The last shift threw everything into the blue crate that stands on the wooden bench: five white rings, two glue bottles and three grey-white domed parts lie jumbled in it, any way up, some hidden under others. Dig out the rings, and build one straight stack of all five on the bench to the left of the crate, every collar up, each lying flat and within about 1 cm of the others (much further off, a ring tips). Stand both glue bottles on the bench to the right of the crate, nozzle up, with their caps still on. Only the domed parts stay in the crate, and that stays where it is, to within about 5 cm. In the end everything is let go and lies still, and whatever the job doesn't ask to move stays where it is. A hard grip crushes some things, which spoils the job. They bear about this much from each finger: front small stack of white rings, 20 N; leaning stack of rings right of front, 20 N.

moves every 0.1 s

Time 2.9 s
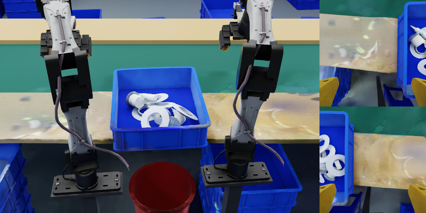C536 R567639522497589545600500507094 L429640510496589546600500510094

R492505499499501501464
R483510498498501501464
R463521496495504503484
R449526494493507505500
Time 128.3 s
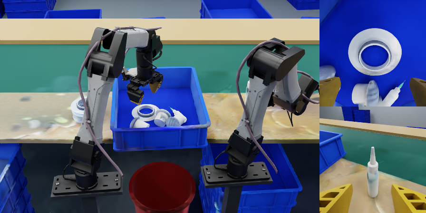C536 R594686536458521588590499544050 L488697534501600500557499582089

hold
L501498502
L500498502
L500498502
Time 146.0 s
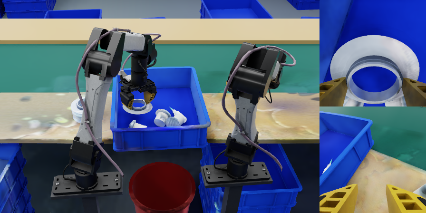C536 R564680533451557566584511553035 L481698527494599491581510558068

R464485514471500475500 L497423516510502494500
R465488513469501476500 L483431514511502494500
R465494514468502476500 L458444511509502495500
R464501514467502476500 L443449510510503494500
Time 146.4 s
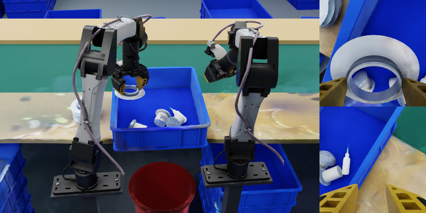C536 R546676533462587532580514558035 L471685529496600491580509559068

R462507514468502477500 L432460509510505495500
R459510516470502478500 L429470505509507496500
R457518514472501479500 L431487501507509497500
R454526513473500480500 L434499500506509497500
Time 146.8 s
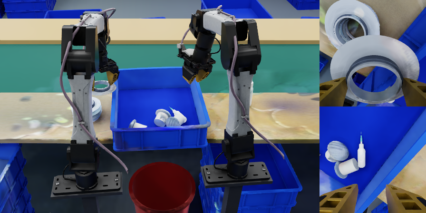C536 R529680533483598493580518557035 L444683530499600493580505560068

R461537506476500483500 L450509501507509498500
R467546502479500486500 L465514501507509498500
R482540498485501489500 L484510501506508498500
R490532499491501492500 L496504502506506499500
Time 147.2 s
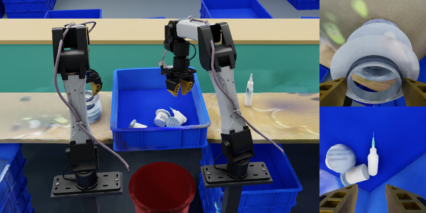C536 R519693531497595469582520554035 L431694529500600494583504555068

R497517501497501495500 L502495505506504499500
R499508503500500497500 L503489504506502499500
R499505503 L503485506506502499500
R499505503 L503485506506501499500
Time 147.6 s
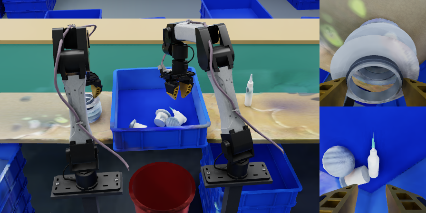C536 R519695531498594467583520552035 L431695528500600494584504553068

R499505502 L503484506506501499500
R499505503 L503484506506500499500
R499505502 L503484506506500499500
R500504502 L502485506506500499500
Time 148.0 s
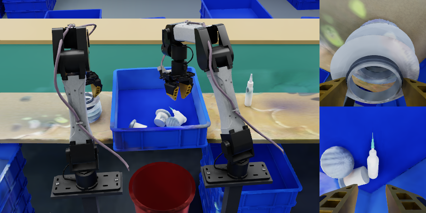C536 R519696531500594467583518553035 L431694529499600495585503553068

R500502502 L502488505505500499500
R499500502 L502493505503500499500
R499499502 L501497504
L501498504
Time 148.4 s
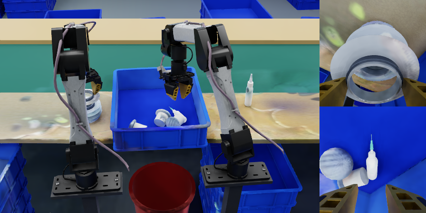C536 R518696531501595467583518553035 L432692529500600498585501553068

L500499503
hold
hold
hold
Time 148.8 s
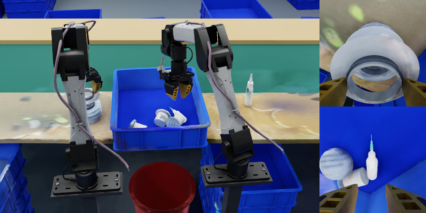C536 R518696532501595468583518553035 L432691530500600499585500553068

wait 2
R500504498 L500505500
R500509497 L499509501
R501517492 L499513500
R502523484497500499500 L499518498
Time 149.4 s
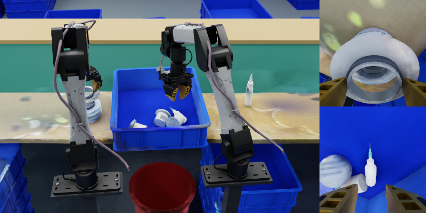C536 R517700533499596470583517554035 L431691532499600503585499553068

R503525481496500498500 L500521494496500500500
R503522481497501499500 L500524490494500500500
R503518483 L500525488493500499500
R504515483 L500524488493500499500
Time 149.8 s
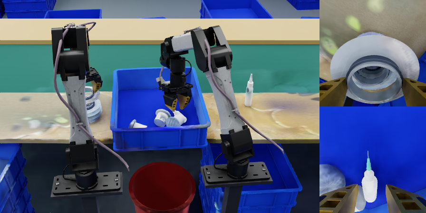C536 R518709530500595469583517553035 L431693533499600505585498553068

R503509486 L501522488493500499500
R502506487 L501520488493500499500
R502503489 L500518488493500499500
R502501489 L500518488493500499500
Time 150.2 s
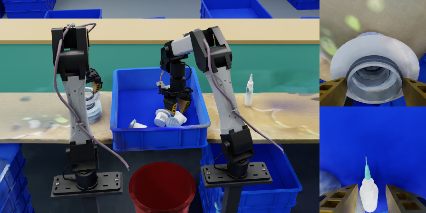C536 R518712529501595469583517553035 L431694533499600505585498553068

R502499490 L501518489493500499500
R502498490 L500518488493500499500
R502497491 L500514490495500500500
R502497491 L500507494
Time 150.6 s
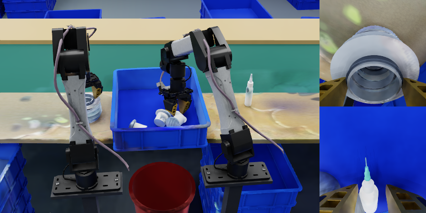C536 R518712528501595469583517553035 L431698531500600500585500553068

R502497491 L500502499
R502497492
R501497495
R499497498
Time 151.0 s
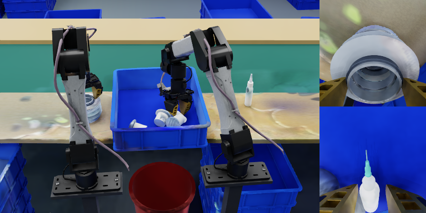C536 R519712527501595468583517553035 L432698531500600499585500553068

R499497499
R499497499
R499497500
R499498501
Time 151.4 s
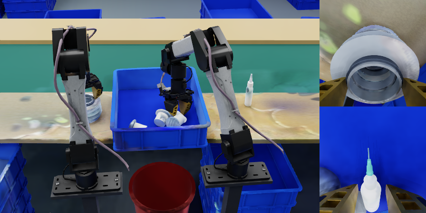C536 R518712526500595468583518552035 L432698530500600499585500553068

R500498501
hold
hold
hold
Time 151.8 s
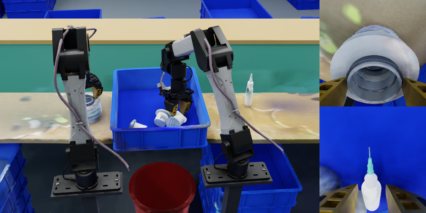C536 R518712526500595468583518553035 L432698530500600499585500553068

hold
hold
R500500501500499500495 L500499500500500500522
R500500501500499500495 L500499500500500500522
R500500501500500500495 L500499500500500500511
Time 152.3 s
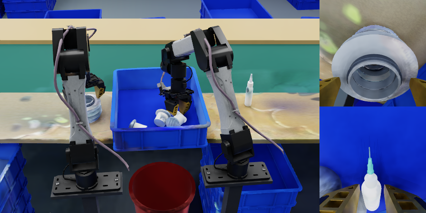C536 R518712526500595468583518553030 L432698530500600499585500553089

R500500501500500500495
R500500501500500500495 L500496500
R500500501500499500495 L500493500
R500500501500500500495 L500481500
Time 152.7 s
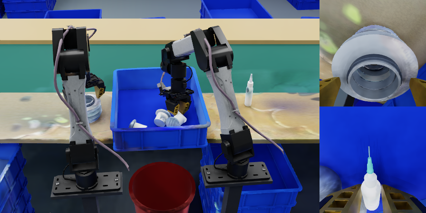C536 R518712526500595468583518552023 L432698530500600498585501553089

R500500501500500500495 L500469502
R500500501500500500495 L499449507503500500500
R500500501500500500495 L498435510505500500500
R500500501501500500508 L499441511507500501500
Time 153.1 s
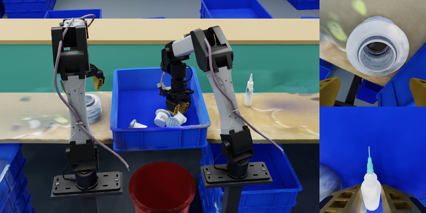C536 R518712526500595468583518552023 L432685529501600495585502553089

L499455511507500501500
L499472506505500500500
L499482506504500500500
L500488504503500500500
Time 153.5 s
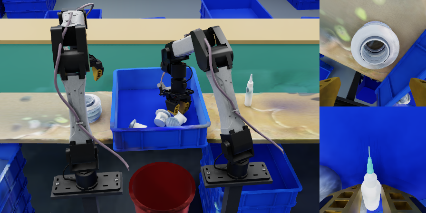C536 R518712526500595468583518552023 L432678530501600497585501553089

L499490503503500500500
L499490503503500500500
L499490503503500500500
L499491503
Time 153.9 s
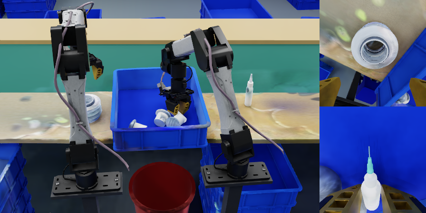C536 R518712526500595468583518552023 L432677531500600498585501553089

L499494502
L499496500
L499497500
L499497500
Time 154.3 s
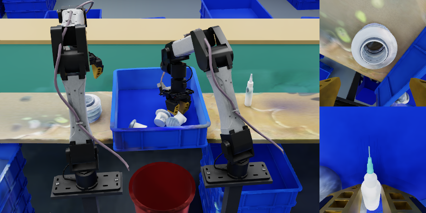C536 R518712526500595468583518553023 L431676531500600499585500553089

L500497500
L500498500
L500498500
L500498500
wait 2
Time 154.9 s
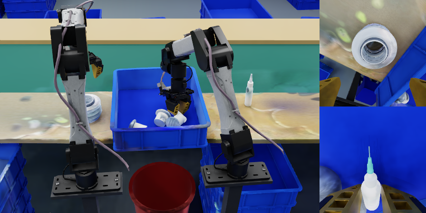C536 R518712526500595468583517553023 L431676531500600499585500553089

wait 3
R500497501
R500494502
R500485506
R499476510502500501500
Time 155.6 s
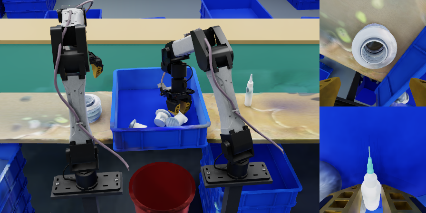C536 R519710525502594466583518552023 L431676531500600500585500553089

R498457522512501505500
R499442528520503508500
R503430531528504511500
R507427534532505514500
